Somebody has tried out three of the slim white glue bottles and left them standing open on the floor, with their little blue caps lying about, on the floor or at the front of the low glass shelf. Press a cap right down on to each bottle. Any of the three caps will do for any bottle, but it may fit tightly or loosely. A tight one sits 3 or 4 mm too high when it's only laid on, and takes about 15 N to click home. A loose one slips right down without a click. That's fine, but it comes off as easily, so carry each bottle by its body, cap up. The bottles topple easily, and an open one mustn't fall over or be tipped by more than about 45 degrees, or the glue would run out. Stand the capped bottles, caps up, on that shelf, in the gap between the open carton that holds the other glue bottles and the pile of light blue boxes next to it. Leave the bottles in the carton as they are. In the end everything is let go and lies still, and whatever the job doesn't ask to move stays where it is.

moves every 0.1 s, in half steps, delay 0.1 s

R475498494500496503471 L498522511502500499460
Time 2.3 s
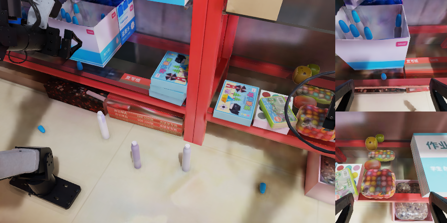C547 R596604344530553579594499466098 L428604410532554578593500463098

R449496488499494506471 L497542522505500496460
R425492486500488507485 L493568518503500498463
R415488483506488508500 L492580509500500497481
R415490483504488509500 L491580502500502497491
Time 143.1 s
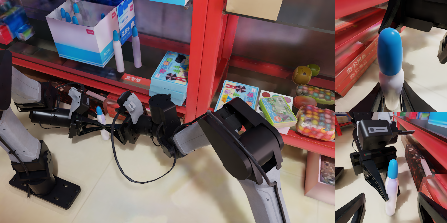C547 R455654383409519537538498593068 L448664386593536511513495401022

R498478504 L488404541507486500490
R498484504 L479376563511476502490
R498488504 L476368568508466501490
R497488502 L472372563501458502490
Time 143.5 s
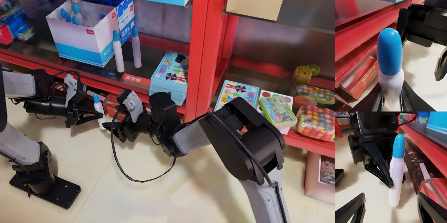C547 R455652383409517538538498593068 L447652390592535518520499402022

R497488502 L480384547494456499490
R498490504 L486386541492454499490
R497490502 L504394519490456497490
R497488502 L522398506490456497490
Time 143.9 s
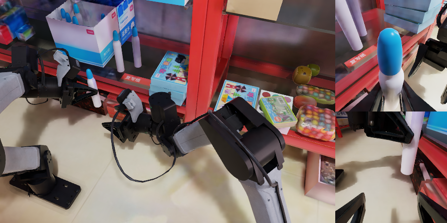C547 R455652383409517538538498593068 L445636396587535535537502407022

R498490504 L538410491490458497490
R497490502 L541420492490456497490
R498490501 L536430508492452499490
R498490501 L529436528494448499490
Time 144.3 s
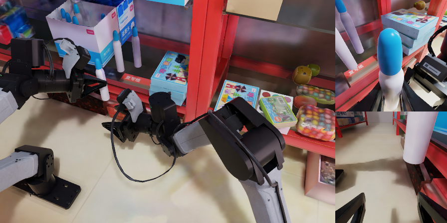C547 R455652383409517538538498593068 L456623390582536544547500412022

R498490501 L523432558499440498490
R498490501 L521426579502434499490
R498490501 L505440574503442498490
R498492501 L503446578506444498490
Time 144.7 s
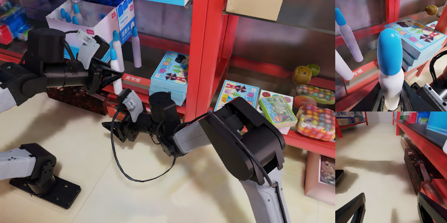C547 R455651383409517538538497593068 L465618393573540555561497421022

R498496501 L513442580509446496490
L526430578511450494490
L527452580511450494490
L528468581512450496490
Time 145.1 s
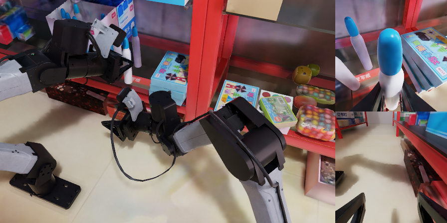C547 R455650383409516538538497592068 L471616402562543566573498432022

L525470574514454495490
L515480564512462493490
L505486554512470493490
L497482540511478494490
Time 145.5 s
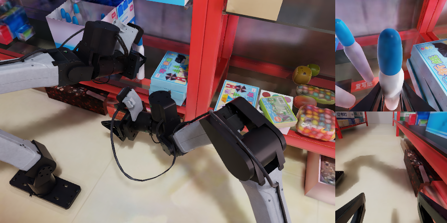C547 R455650383409516538538497593068 L478620413549542577585500447022

L494494525508484497490
L491500514508488497490
L490508510506490498490
L488512507504492502490
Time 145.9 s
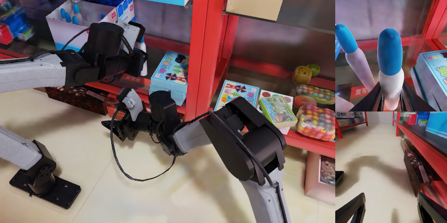C547 R455650383409516538538497593068 L479621416546539580587499450022

L490508507504492502490
L490504507504492502490
L490508507502492503490
L492510506502494503490
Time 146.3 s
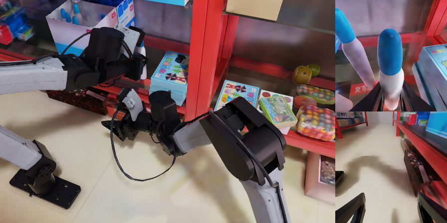C547 R455650383409516538538497593068 L479623416546539580587499451022

L492516506501494504490
L491518504499494506490
L491516504499494506490
L491516504499494506490
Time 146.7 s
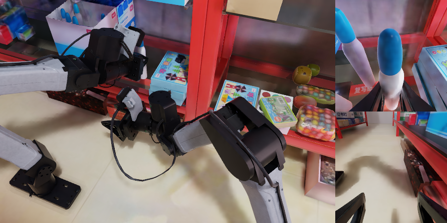C547 R455650383409516538538497593068 L479623416546538580587499451022

L491516504499494506490
L491516504499494506490
L491516504499494506490
L491516504499494506490
L491516504499494506490
L491516504499494506490
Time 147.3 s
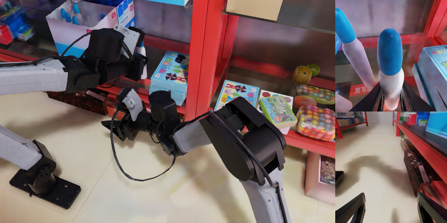C547 R455650383409516538538497593068 L479623416546537581587499451022

L492516503498496507490
L492516503498496507490
L492514503498496507490
L492514503498496507490
L494514505498496507490
L492514503498496507490
L492514503498496507490
R521500484 L492514503498496507518
R542502469 L492514506498496507518
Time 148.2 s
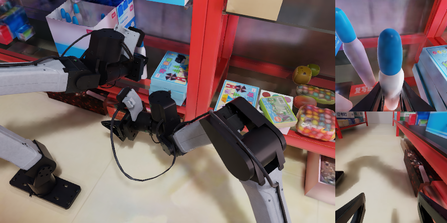C547 R455650383409516538538497593068 L479624416545537581588499452022

R563504451 L494514505499496506515
R571502442 L498488504
R562504446 L500476503506500495500
R561506445 L501472504505500494500
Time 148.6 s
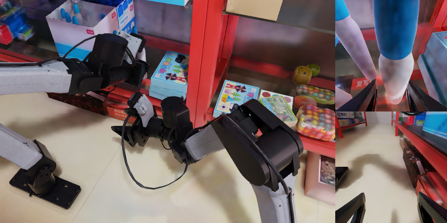C547 R464650377409516539539497592068 L478629416542543580588502453039

R565510439 L502472503505500494500
R555510447 L499452486507502490500
R540508457 L496432471509504488500
R521508472 L482416453509504486500
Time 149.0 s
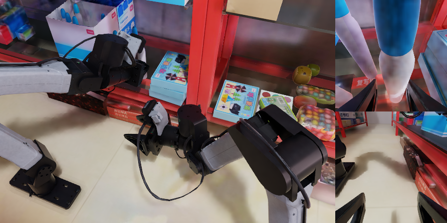C547 R473649370410516540540497592068 L477629415541544580588503453039

R513512478 L475406444511502484500
R507512482 L480418460511500484500
R508512484 L481424464509498486500
R506510485 L480432467507498490500
